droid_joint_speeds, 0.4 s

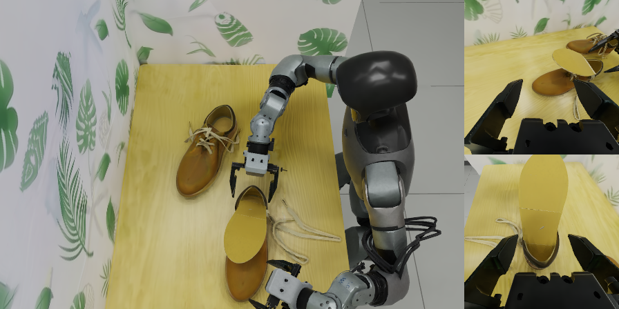R joints -70 -37 54 -13 50 43 22, 259 74 116, 11 78 -61, 99 -13 2, 81. L joints 1 55 54 -19 -26 64 -71, 235 300 171, 72 -45 -52, -44 -89 16, 82. Camera 291 575 1175, 1 -50 -86, -100 -3 0

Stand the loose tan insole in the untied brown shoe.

[0.00, -0.16, -0.08, -0.11, 0.07, 0.03, 0.06, 0.00, 0.00, 0.00, 0.00, 0.00, 0.00, 0.00, 0.00, 0.00]
